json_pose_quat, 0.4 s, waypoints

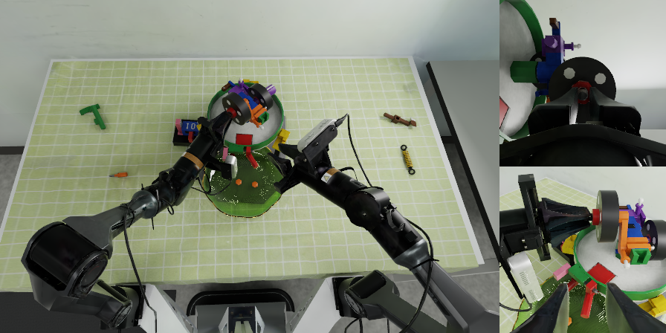R 284 -90 291, 67 59 -45, 66 -75 1, 26. L 408 23 240, 84 -55 -1, 2 0 100, 12. Camera -3 1 868, 41 -4 -91, -4 -100 3
{"right": {"position": [0.284, -0.090, 0.291], "rotation": [0.183, -0.795, -0.302, -0.493], "gripper": 0.026}, "left": {"position": [0.408, 0.023, 0.240], "rotation": [0.620, 0.624, 0.342, 0.330], "gripper": 0.012}}

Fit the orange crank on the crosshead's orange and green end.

{"right": {"rotation": [0.183, -0.795, -0.301, -0.494], "gripper": 0.027}, "left": {"position": [0.414, 0.028, 0.234], "rotation": [0.631, 0.605, 0.403, 0.272], "gripper": 0.000}}
